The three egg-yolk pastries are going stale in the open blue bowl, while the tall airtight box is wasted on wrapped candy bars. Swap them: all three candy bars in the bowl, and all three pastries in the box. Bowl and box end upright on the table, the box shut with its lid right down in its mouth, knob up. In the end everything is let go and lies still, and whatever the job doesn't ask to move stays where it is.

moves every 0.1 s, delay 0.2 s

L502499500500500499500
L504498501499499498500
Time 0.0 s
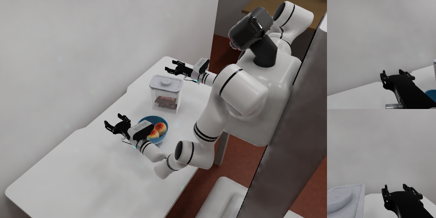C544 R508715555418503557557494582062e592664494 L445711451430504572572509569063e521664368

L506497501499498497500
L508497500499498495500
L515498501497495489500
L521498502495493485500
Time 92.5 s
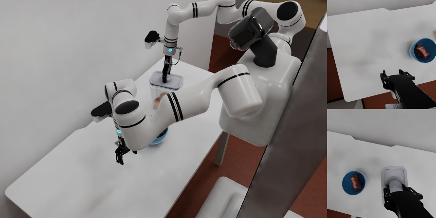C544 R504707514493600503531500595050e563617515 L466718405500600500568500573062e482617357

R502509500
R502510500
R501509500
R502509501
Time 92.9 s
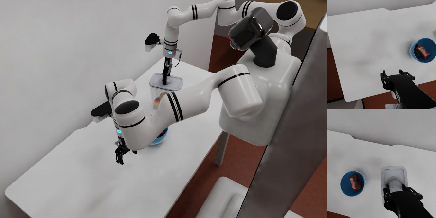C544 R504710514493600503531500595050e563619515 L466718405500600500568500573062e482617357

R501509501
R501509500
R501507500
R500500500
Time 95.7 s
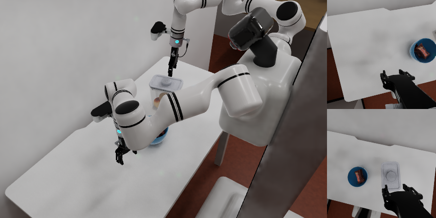C544 R511694512493600503531500595061e569610521 L466718405500600500568500573062e482617357

hold
hold
hold
hold
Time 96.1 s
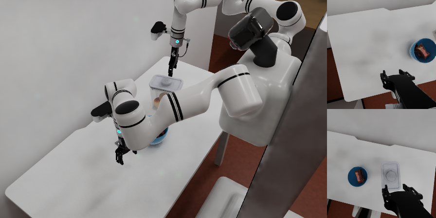C544 R511694512493600503531500595061e569610522 L466718405500600500568500573062e482617357

hold
hold
hold
hold
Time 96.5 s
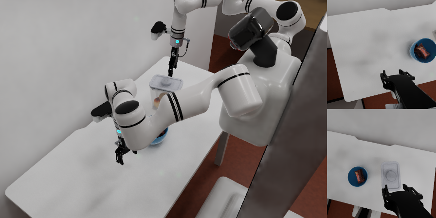C544 R511694512493600503531500595061e569610522 L466718405500600500568500573062e482617357

hold
hold
hold
hold
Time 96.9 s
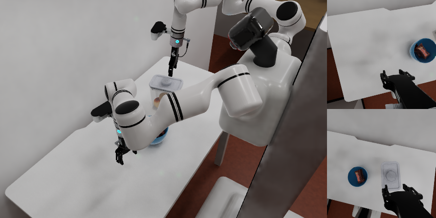C544 R511694512493600503531500595061e569610522 L466718405500600500568500573062e482617357

done
